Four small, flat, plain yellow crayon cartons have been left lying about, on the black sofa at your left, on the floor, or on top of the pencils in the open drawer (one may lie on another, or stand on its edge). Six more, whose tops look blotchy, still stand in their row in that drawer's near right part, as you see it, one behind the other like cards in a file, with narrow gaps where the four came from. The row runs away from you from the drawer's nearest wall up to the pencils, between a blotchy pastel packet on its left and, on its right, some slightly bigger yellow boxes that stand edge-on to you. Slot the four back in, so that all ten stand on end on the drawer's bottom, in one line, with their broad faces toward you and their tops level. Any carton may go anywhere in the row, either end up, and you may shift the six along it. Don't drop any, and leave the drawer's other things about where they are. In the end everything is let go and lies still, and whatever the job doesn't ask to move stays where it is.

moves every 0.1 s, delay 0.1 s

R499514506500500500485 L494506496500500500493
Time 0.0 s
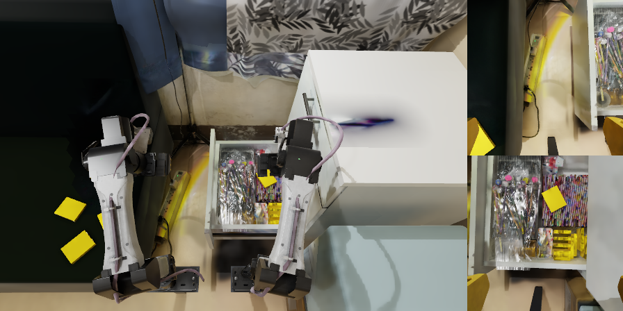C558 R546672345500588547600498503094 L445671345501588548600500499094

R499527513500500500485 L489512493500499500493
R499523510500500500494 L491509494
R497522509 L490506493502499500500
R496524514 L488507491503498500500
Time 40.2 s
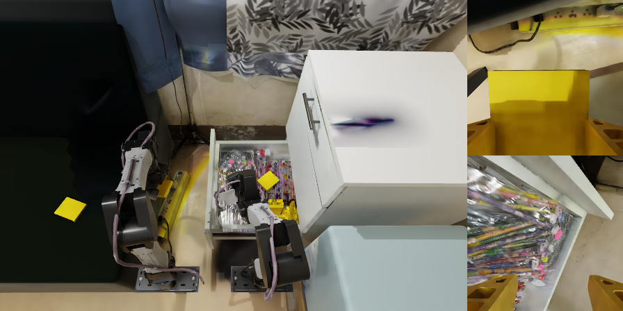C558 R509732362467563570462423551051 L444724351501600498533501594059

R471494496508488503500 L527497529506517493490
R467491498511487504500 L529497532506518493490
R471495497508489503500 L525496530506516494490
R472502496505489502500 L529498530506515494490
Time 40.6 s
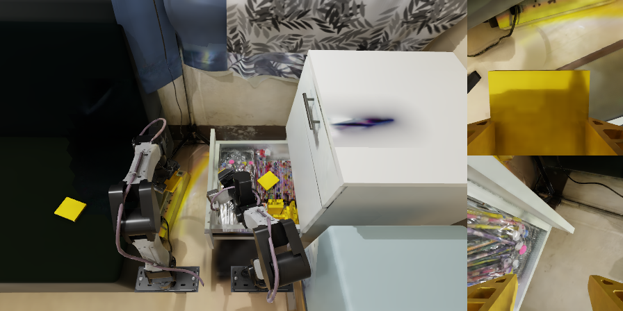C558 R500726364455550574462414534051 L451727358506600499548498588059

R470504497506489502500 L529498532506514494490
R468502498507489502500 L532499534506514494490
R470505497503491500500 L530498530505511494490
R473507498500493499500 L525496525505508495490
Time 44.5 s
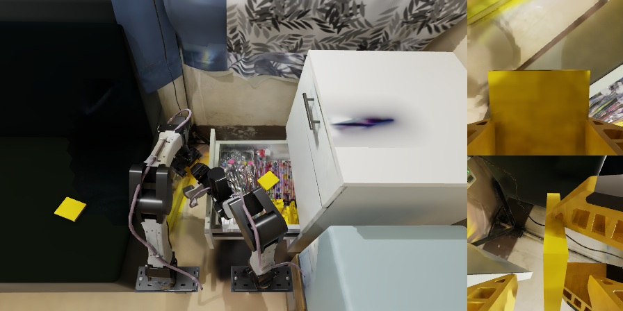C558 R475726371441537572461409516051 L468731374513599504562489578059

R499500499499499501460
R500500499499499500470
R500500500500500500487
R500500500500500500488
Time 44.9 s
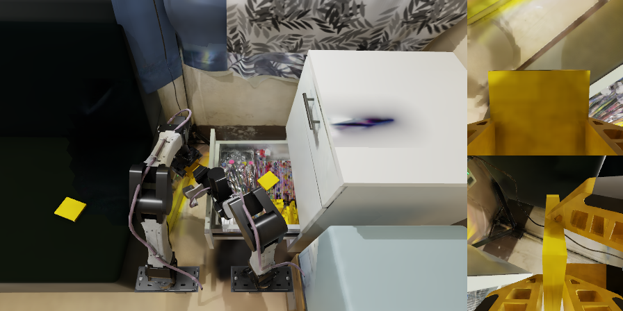C558 R475726371441537571462409516012 L468731374513599504562489578059

R500500500500499500489
R500500500500499500489
L500500500500500500532
L500500500500500500532
L500501499500500500519
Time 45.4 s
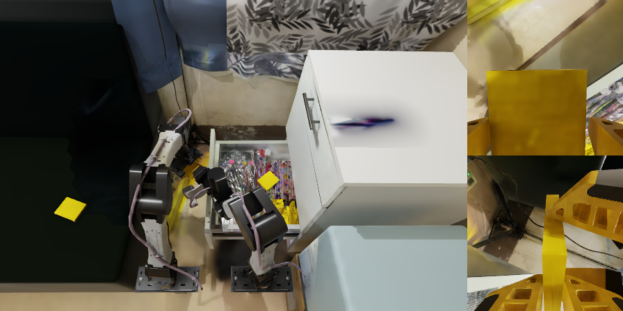C558 R474726370439538570462409516012 L468731374513599504562489578089

hold
R501499501
R501500501
R511501496501502499490 L499491500
R521502492501502498490 L498482501501500500500
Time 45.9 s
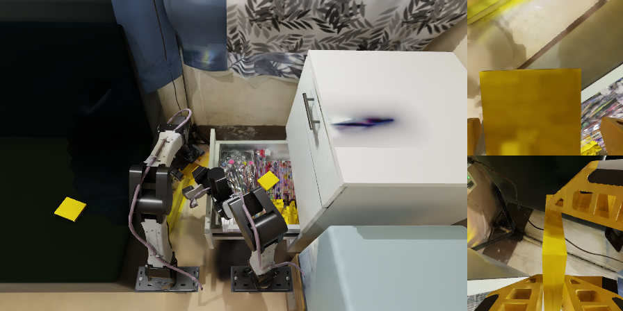C558 R474726370439537570462409516012 L468730374513599504562489578090

R534505486499503497490 L496473503503501500500
R542504481497503497490 L494468502504501500500
R532500483498502498490 L495472501504501500500
R531498483495503498490 L485478495503501500500
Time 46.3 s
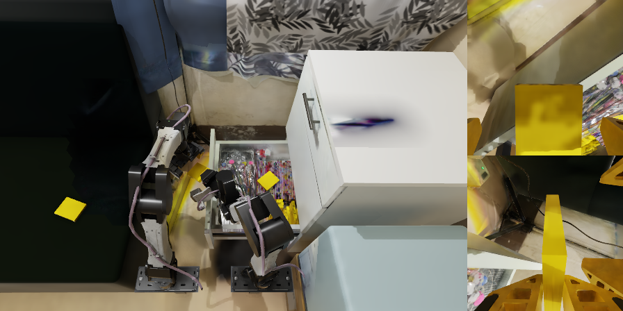C558 R485727367443541571460410520012 L468725374513599503562490578090

R536500482491506497490 L475482487502500501500
R534498484492507497490 L474484486
R530491492494508498490 L470487481502501502500
R528490496493510498490 L466491477500501503500
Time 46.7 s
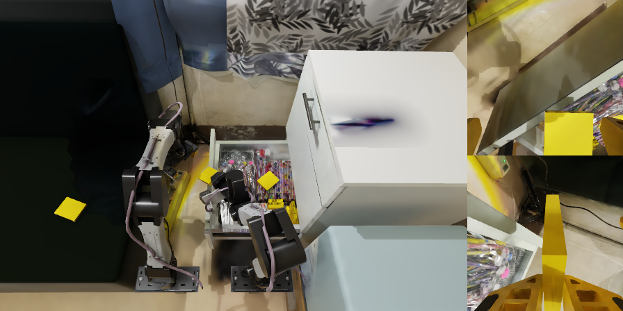C558 R495728363450552569458415533012 L461722372513599504560489579090

R525487501494510499490 L467492478500501503500
R526482504496511499490 L463491479501500505500
R530486502493512498490 L461491478502499506500
R527490500494512497490 L464491480503499506500
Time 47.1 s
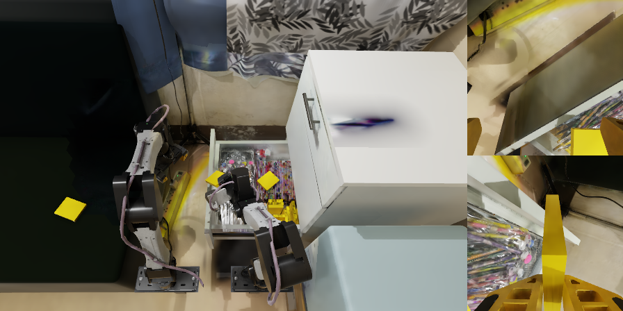C558 R503728361458563565458423547012 L450721366511599504558491581090

R527491500494512497490 L462491480503498508500
R530492499492512496490 L461492480503499508500
R529493500494512496490 L464493483503499508500
R529493501494512496490 L461493482502498508500
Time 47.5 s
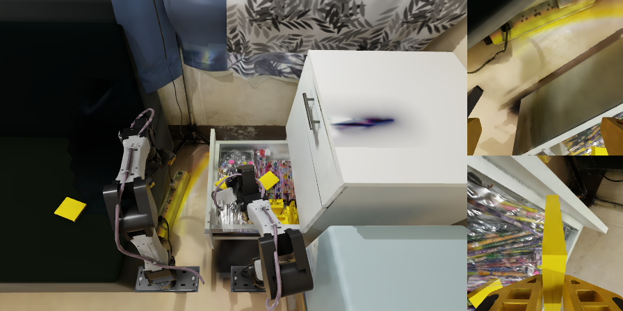C558 R511728359467573560459432561012 L439719361505600505554492584090

R530495499492512495490 L460493480502498509500
R528495500494511496490 L464494481502499508500
R529495501494511495490 L462493480502499509500
R532498498492512495490 L461493479502499509500
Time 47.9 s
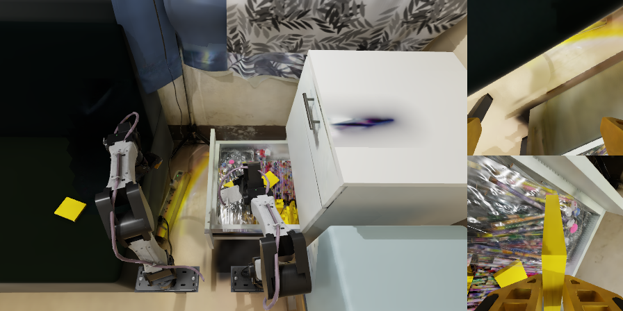C558 R518728357476581554462441571012 L428718357500600507551494586090

R530500498492512494490 L463494480502498508500
R531503498491512494490 L462494479501498508500
R533505497489512494490 L461494478501499509500
R531504498490512494490 L464495479501499508500
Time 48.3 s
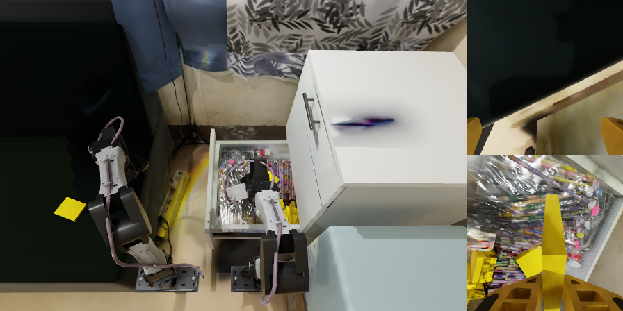C558 R527729355485588545467452582012 L416718352494599508546496589090

R531505498491511493490 L463494477501499509500
R532506496490512493490 L461494477501499509500
R531507495490511493490 L464494478501499508500
R531508495490512493490 L464495477500498508500
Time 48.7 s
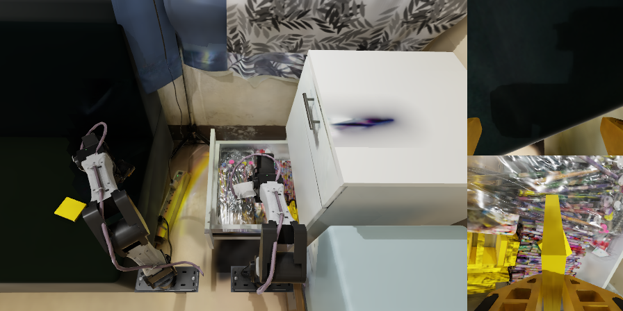C558 R536730354494593536473464589012 L404717346487599510542497591090

R532509495489512493490 L463495477500498509500
R530509495489511493490 L466495478500499508500
R531511494489512493490 L465496477500499508500
R532513494488512492490 L463496476500498508500
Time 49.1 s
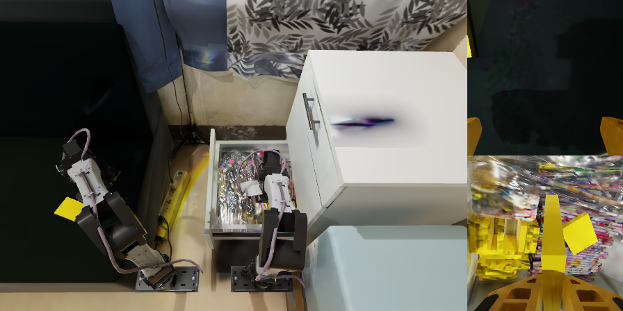C558 R543733353501597525480476595012 L392717341481598511538497592090

R529512493489512493490 L467497477499498508500
R530517493489512492490 L466499477498499507500
R530519492489512492490 L466500478498500506500
R530520492488511492490 L466501478498500505500
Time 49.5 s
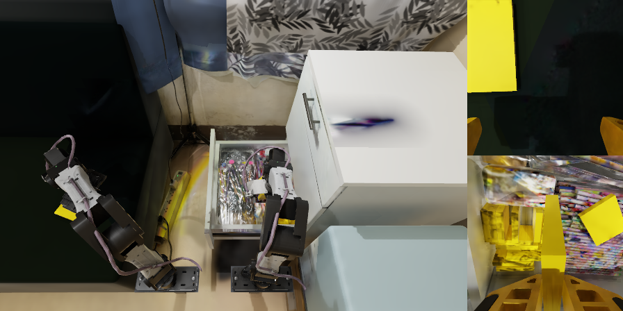C558 R551739353508599513489488599012 L381716335474596511534498594090

R525521491491509493490 L470503483498501504500
R519519494494506494490 L475502489499502504500
R515518493496505496490 L478499492499502504500
R512517493496504496490 L481498493500502503500
